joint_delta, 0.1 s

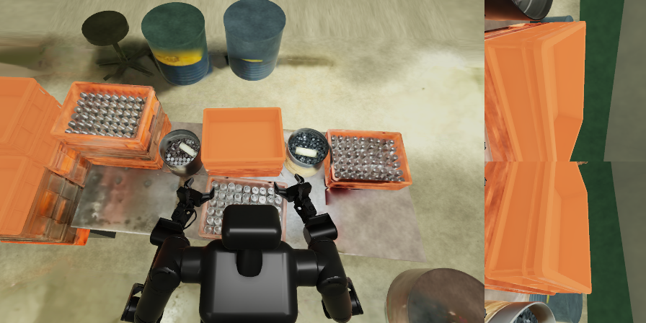R joints 31 -21 1 -133 -22 23 10, 398 -166 208, 87 43 -24, 42 -90 -11, 107. L joints 41 24 6 -136 25 17 -10, 366 204 210, 89 -40 -23, -39 -92 11, 107. Camera -12 18 1315, 40 1 -92, 3 -100 0

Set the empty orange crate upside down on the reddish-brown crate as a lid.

R460488507547479487548500 L442513493554524497456500
